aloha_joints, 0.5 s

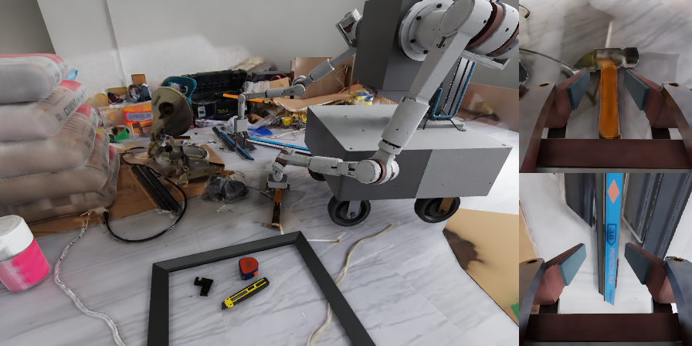R joints 137 -65 -90 -29 16 76 42, 575 -597 56, 6 -5 -100, -89 -45 -3, 56. L joints -106 -90 150 -66 -51 50 63, 390 -59 39, -11 -64 -76, -98 17 0, 49. Camera 551 992 733, -6 -87 -49, -100 6 0
[-1.853, -1.573, 2.615, -1.151, -0.887, 0.872, 1.094, 0.63, 2.398, -1.141, -1.577, -0.508, 0.276, 1.319, 0.734, 0.72]

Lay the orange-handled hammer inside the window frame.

[-1.876, -1.580, 2.656, -1.076, -0.945, 0.820, 1.129, 0.59, 2.398, -1.141, -1.574, -0.508, 0.273, 1.319, 0.734, 0.74]
